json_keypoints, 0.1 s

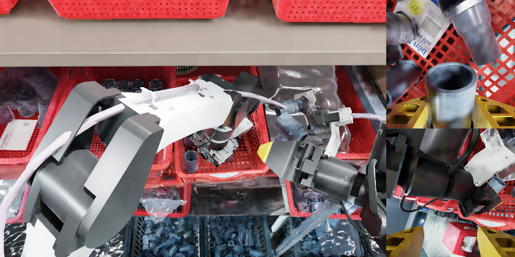R 291 -144 209, 60 73 -33, 27 -57 -77, 46. L 389 -51 57, 22 6 -97, -74 -64 -21, 33. Camera 52 -5 617, 58 -1 -81, -1 -100 0
{"right": {"points": [219.4, -231.5, 248.7, 281.9, -124.8, 234.5, 299.9, -162.4, 183.5]}, "left": {"points": [362.2, -57.5, 174.2, 369.6, -67.8, 51.9, 408.5, -33.8, 62.9]}}

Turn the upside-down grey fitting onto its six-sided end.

{"right": {"points": [219.4, -231.7, 248.5, 281.9, -124.9, 234.5, 299.9, -162.5, 183.4]}, "left": {"points": [348.4, -45.8, 197.9, 374.5, -59.8, 81.2, 390.2, -48.0, 85.0]}}
